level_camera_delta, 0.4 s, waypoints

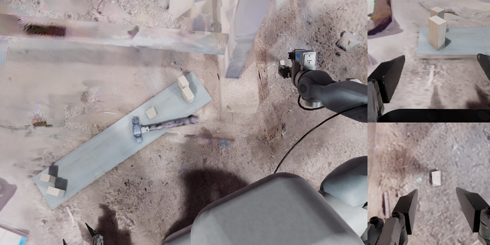R 377 1384 529, -4 85 53, 100 0 6, 48. L -344 1323 -54, -55 37 75, 81 0 59, 83. Camera 1455, 0 97 22, 100 0 0

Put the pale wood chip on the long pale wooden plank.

R500555532500503500487 L500500500500500500499
